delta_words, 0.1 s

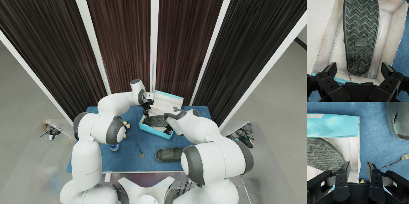R 113 987 537, -46 87 17, -35 0 -94, 34. L -20 986 688, 28 95 -11, -10 -9 -99, 85. Camera 1136, 1 78 63, 100 -2 0

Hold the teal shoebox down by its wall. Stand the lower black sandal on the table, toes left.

R left 2 down 9 close 1 L right 3 down 9 away 1 tipaway 0
